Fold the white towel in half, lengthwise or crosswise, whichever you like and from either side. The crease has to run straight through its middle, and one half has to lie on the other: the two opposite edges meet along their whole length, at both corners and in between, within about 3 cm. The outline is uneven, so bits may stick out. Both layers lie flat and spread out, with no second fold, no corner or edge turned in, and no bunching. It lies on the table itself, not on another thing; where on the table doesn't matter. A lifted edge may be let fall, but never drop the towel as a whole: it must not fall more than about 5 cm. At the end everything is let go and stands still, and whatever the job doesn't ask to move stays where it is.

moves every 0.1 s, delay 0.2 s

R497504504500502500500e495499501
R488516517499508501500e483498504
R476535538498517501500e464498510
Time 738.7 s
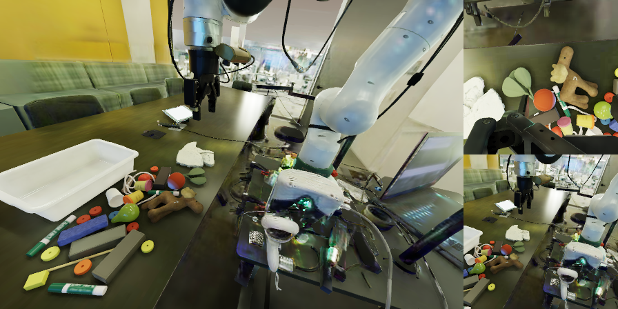C531 R485537366507600502464504407086e595435367

R467558563497527502500e443498518
R465581587497536501500e424502529
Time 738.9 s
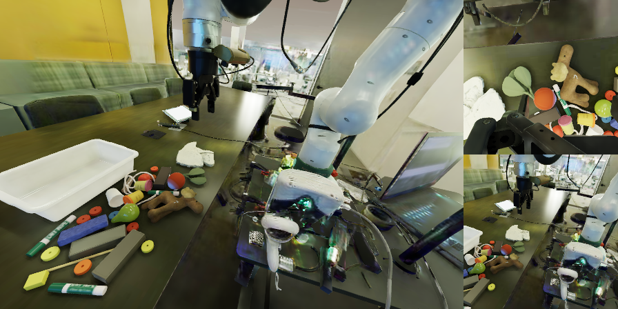C531 R483538368506600501460503408086e593435367

R472600605497542501500e412509540
R483578577498531499500e433510533
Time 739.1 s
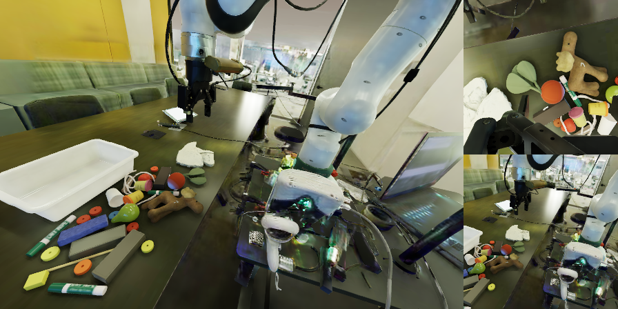C531 R478545377503600498448500415086e586435370

R495585582500533499500e432517538
R506590588502538499500e435525545
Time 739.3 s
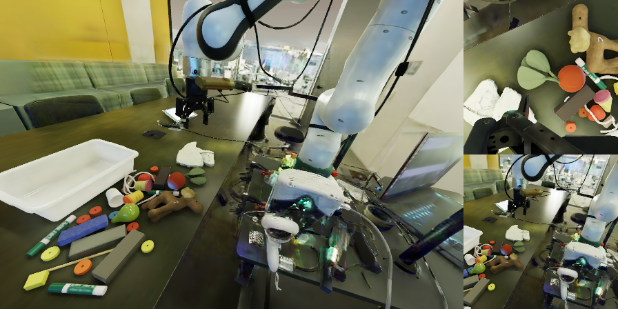C531 R474559393502600495432498427086e575435375

R520599601503543500500e435533555
R520576575502531499500e452527545
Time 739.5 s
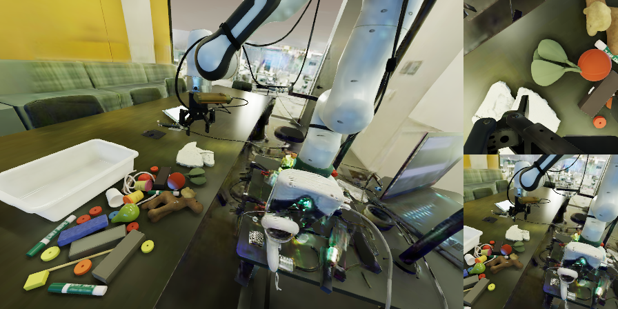C531 R474572405501600495420498439086e565438381

R530576568502529499500e457532546
R532569559503528499500e464533543
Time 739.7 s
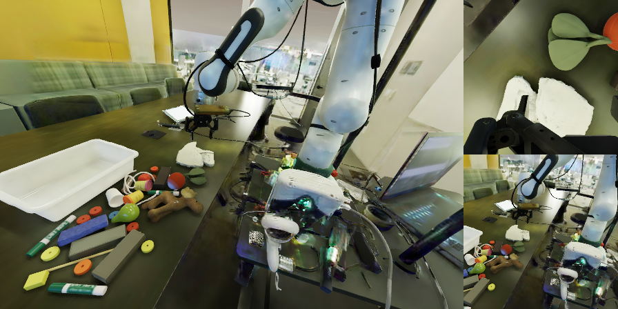C531 R478586421500600496409498458086e556442388

R534562555504527499500e470532540
R530548542503520499500e478526532
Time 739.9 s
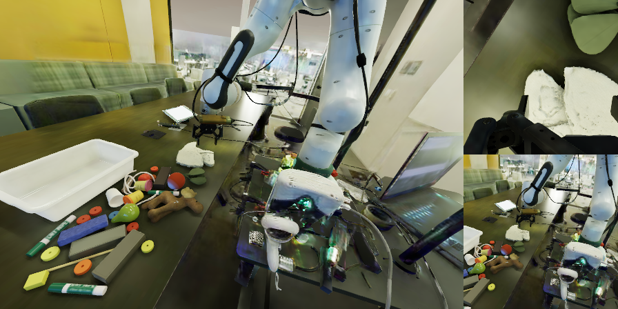C531 R483597431500600497404499471086e550446395

R516529525502512499500e487517520
R504512511501506500500
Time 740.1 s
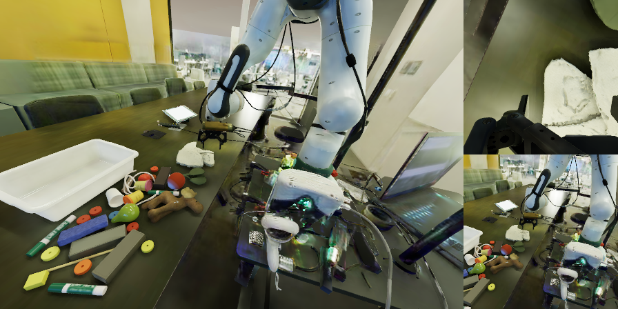C531 R489607439500600499401500484086e546450400

R497502504
R496498502
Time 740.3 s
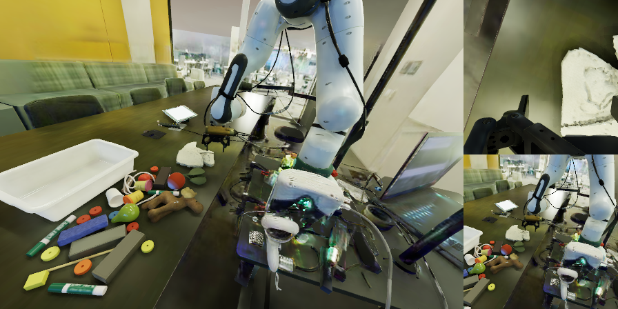C531 R492612442501600499401500490086e544453404

R497498501
R498498500
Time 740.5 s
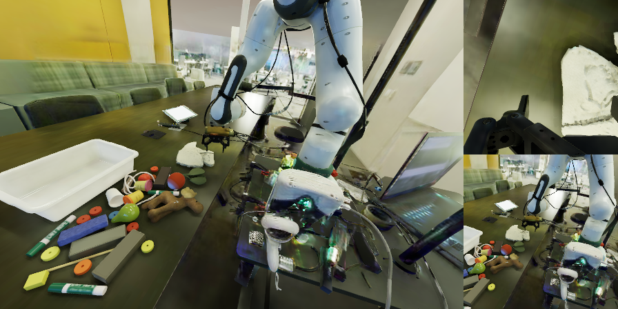C531 R492612443500600500400500491086e543454404

hold
hold
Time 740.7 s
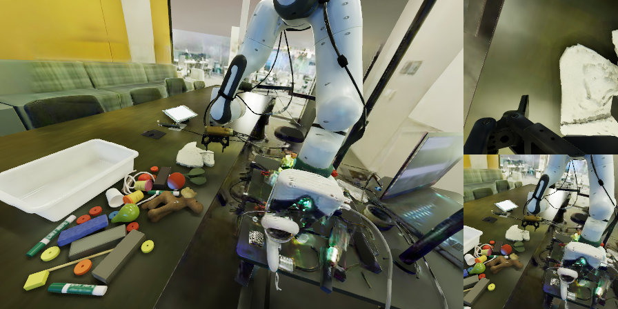C531 R492612443500600500400500491086e543454404

hold
hold
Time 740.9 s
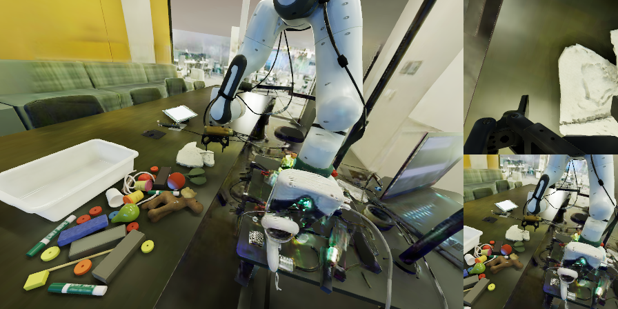C531 R491612443500600500400500492086e543454404

hold
hold
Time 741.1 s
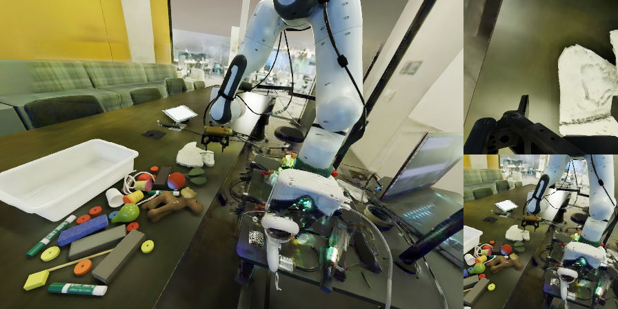C531 R491612443500600500400500492086e543454405

hold
hold
